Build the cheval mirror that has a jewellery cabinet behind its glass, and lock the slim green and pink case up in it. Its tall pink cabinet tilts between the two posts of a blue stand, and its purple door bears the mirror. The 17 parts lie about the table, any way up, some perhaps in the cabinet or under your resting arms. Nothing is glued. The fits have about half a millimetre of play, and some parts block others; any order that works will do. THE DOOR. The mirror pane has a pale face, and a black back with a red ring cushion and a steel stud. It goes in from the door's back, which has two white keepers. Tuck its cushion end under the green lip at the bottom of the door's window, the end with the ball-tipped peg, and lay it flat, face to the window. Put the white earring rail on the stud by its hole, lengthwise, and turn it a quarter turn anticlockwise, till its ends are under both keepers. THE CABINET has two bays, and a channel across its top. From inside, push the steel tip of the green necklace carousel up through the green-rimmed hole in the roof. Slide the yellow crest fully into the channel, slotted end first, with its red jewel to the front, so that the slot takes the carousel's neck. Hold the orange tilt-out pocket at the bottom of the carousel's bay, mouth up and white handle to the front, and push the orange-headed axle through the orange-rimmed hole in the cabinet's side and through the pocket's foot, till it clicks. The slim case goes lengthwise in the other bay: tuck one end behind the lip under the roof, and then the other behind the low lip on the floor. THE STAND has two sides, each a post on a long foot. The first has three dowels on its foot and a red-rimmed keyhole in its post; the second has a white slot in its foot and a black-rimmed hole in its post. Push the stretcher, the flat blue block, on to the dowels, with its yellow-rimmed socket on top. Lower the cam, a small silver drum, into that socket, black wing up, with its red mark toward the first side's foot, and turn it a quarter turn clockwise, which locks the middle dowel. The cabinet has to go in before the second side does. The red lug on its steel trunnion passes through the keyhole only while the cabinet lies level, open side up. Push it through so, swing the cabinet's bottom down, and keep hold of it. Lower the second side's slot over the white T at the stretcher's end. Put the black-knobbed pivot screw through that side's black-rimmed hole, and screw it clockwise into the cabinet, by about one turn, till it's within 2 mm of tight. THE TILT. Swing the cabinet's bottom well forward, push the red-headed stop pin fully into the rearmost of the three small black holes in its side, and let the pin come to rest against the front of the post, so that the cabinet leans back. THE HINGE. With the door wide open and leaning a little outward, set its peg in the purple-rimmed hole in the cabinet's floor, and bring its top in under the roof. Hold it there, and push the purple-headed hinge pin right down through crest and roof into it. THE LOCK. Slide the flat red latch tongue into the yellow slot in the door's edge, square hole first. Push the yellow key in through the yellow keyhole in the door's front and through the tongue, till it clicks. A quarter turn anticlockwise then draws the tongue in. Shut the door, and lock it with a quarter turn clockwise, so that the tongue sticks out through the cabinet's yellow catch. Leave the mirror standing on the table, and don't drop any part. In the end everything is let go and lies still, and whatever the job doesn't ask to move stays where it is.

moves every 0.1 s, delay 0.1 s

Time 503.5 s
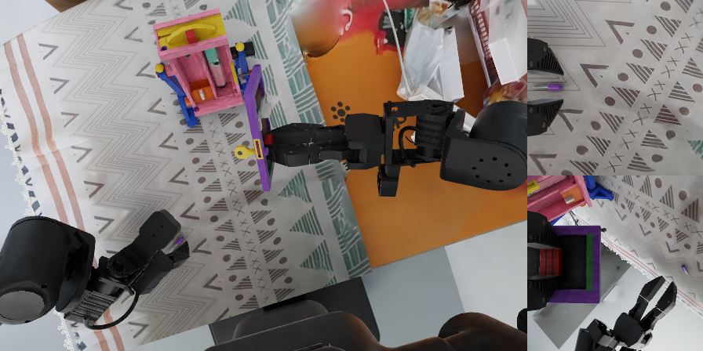C588 R501652265403522498485427434032e631598232 L453689218511599508573497432030e377610180

L498504494501499503500
L498504494501499503500
L500503495
L501501497
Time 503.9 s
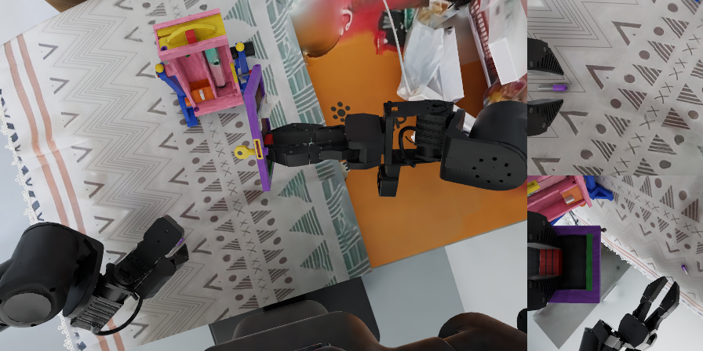C588 R501652265403522498485427434032e631598232 L453691216507599509574501432030e377610180

hold
hold
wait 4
L501514502
L502527503499500501500
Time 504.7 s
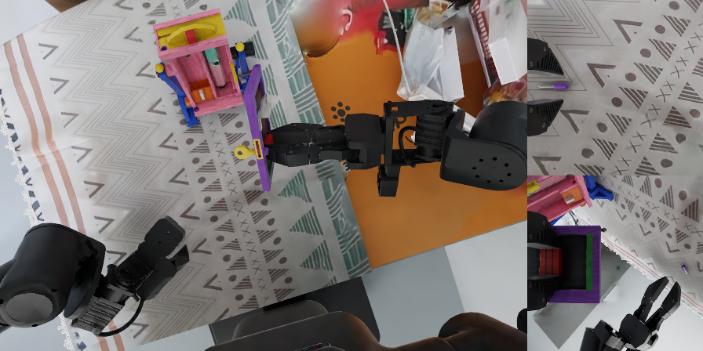C588 R501652265403522498485427434032e631598232 L453693217507599510573502432030e377612181

L503527500
L502523500
L501518500
L501515499
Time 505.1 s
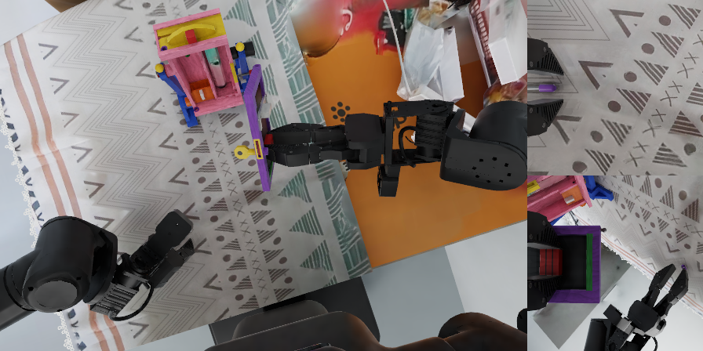C588 R501652265403522498485427434032e631598232 L453702217506599509573501432030e379616183

L501508499
L501503499
L500500500499500500470
L500500500499500500470
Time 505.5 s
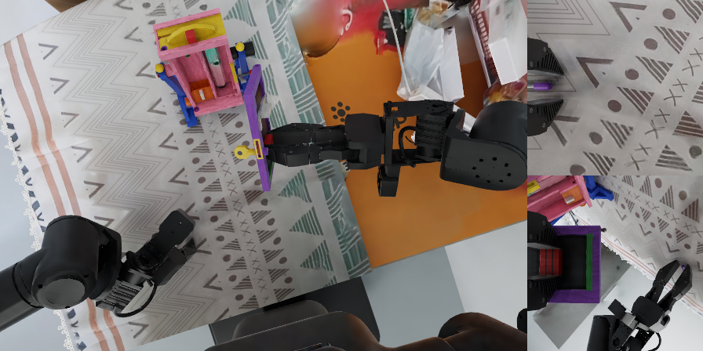C588 R501652265403522498485427434032e631598232 L454704217507599508574500432021e379617183

L499500502500500500479
L499500501500500500492
L498500501500500500491
L498500501500500500491
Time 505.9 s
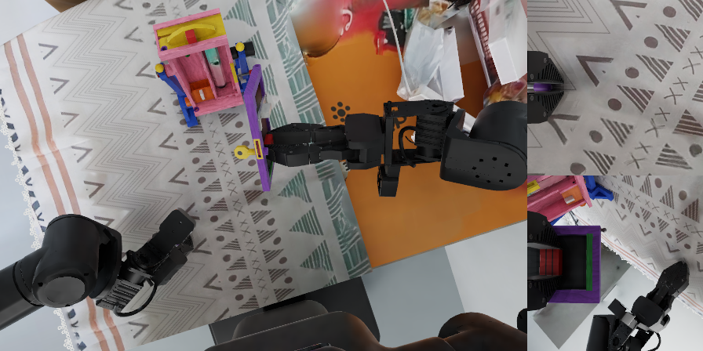C588 R501652265403522498485427434032e631598232 L454704217507600507573500432009e379617183

L498491501
L499483501
L499478504
L498478504
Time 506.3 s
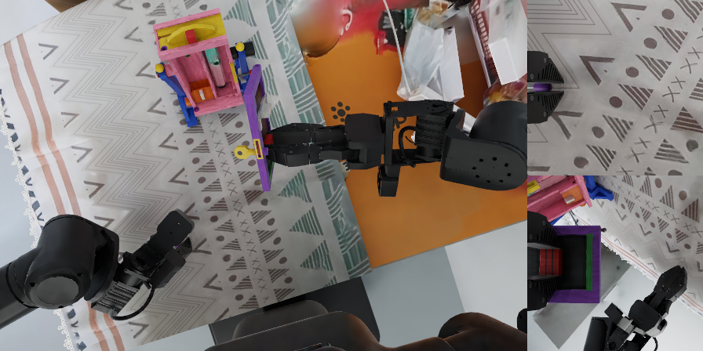C588 R501652265403522498485427434032e631598232 L454699216507600506574499432009e379615183

L498487504
L498496504
L499499502
L499499502
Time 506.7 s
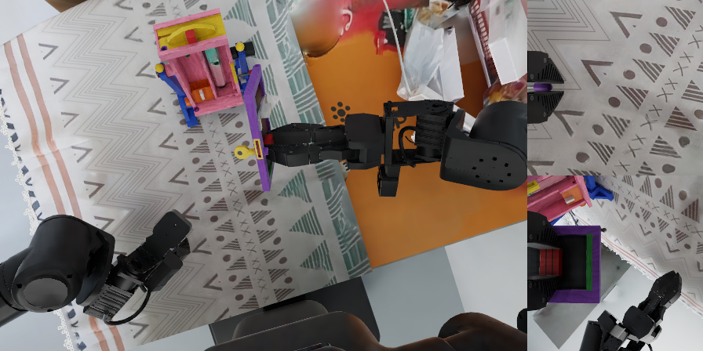C588 R501652265403522498485427434032e630598234 L454696217507600507573500432009e378613184

L499499501
hold
L499500501
L499500502
L499500502
L499499501
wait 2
L499500502
L499500502
R486504503506499500490
R472507506512499500490
R473509503511499500490
R473510502511499500490
R469511505512499499490
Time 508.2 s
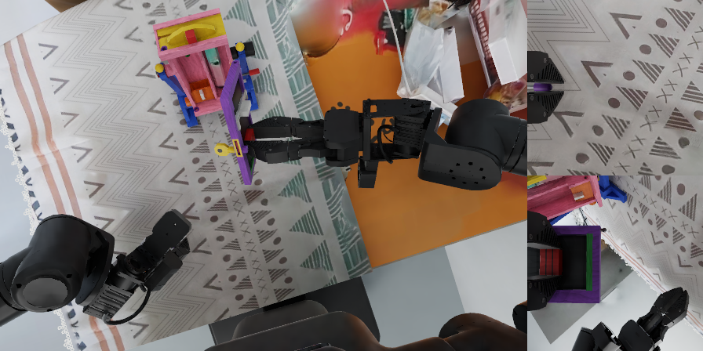C588 R490654269402522502485440422032e625600242 L454696217507600507573500432009e378613184

R472509502510498499490
R472509503511498500490
R469511505513499500490
R472510503510499499490
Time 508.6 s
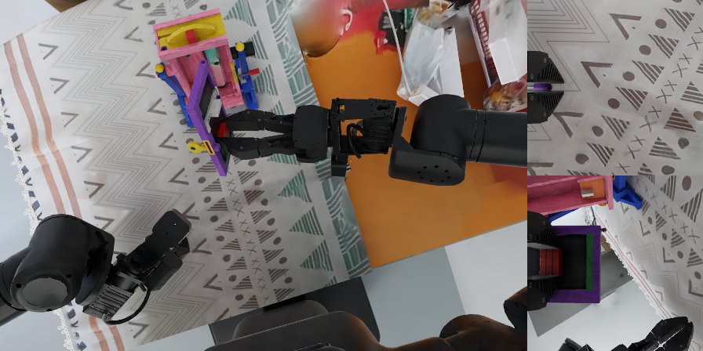C588 R478657271403522504486455412032e616603253 L454696217507600507573500432009e378613184

R472510503510499499490
R469509506513499500490e475516518
R472508504511499500490e478516514
R480510508508499500490
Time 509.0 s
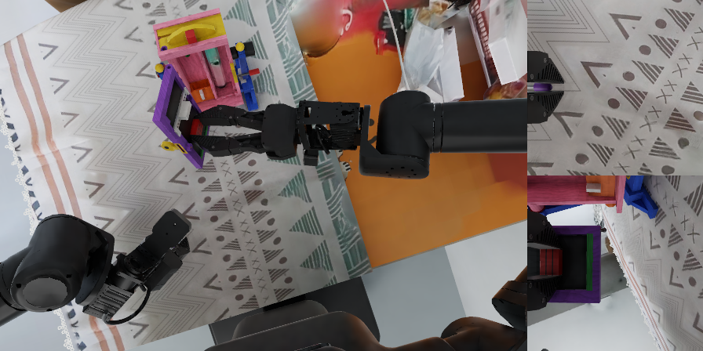C588 R466661273403522506487470406032e607607261 L454696217507600507573500432009e378613184

R485510511506499500490
R488509512505500500490
R490507509504500500490
R496506509
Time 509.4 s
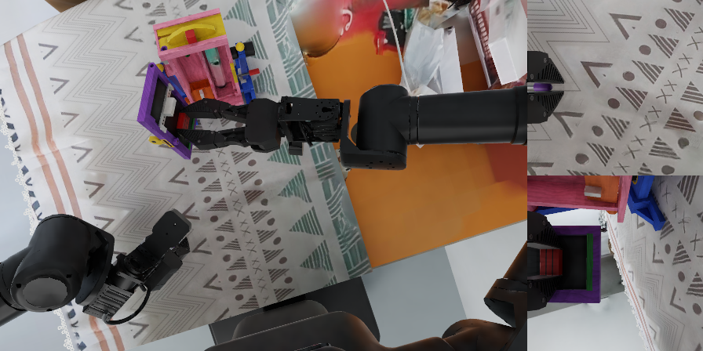C588 R461664277403522507488477404032e601610264 L454696217507600507573500432009e378613184

R499505508
R500505507
R500504506
R500503506
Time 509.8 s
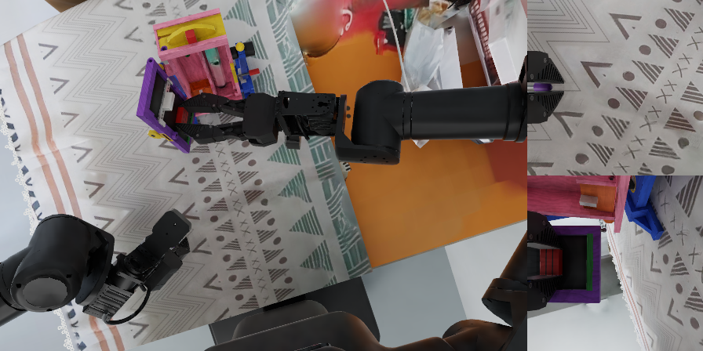C588 R461666280403522507488477403032e600611265 L454696217507600507573500432009e378613184

R500503506
R500503506
R500502504
R500501502
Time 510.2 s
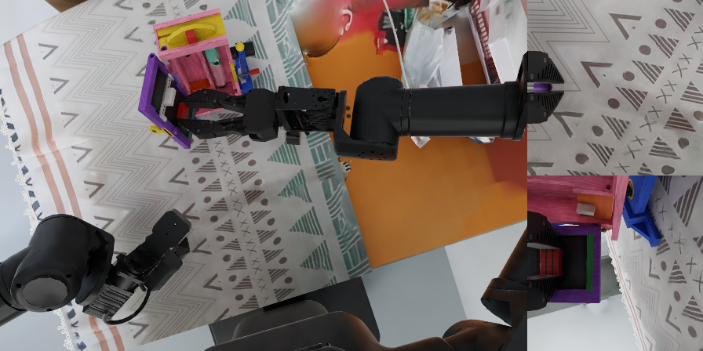C588 R461668282403522507488477403032e599612265 L454696217507600507573500432009e378613184

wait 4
R500501500
R501503499500499499490
R501503499
hold
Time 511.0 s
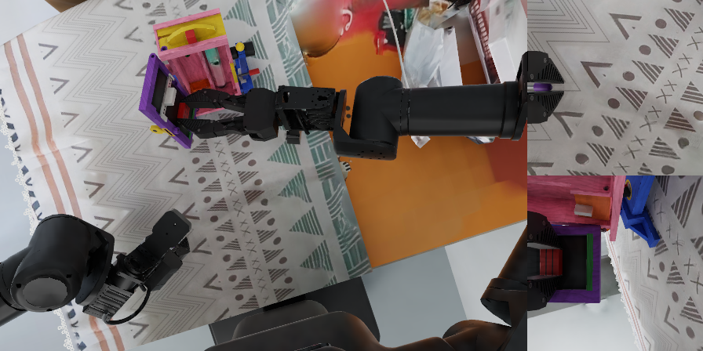C588 R461668282403522506488477403032e599612265 L454696217507600507573500432009e378613184

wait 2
R501501499
R501502498
R501502499
hold
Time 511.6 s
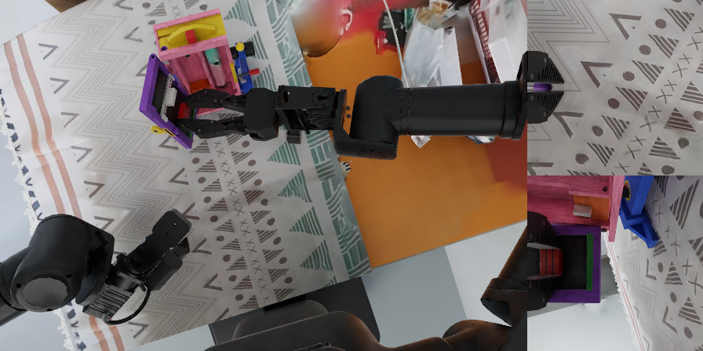C588 R461669282403523506488477403032e599612265 L454696217507600507573500432009e378613184

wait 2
R500502499
R500504498
R500506498
R501506498
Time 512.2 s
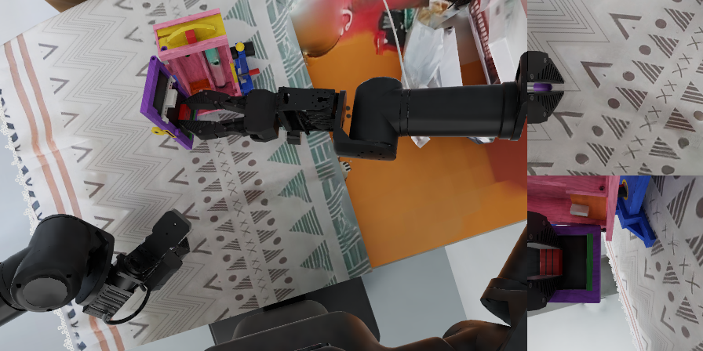C588 R461670281403523506489477403032e599612265 L454696217507600507573500432009e378613184

R501504499
R500502500
hold
hold
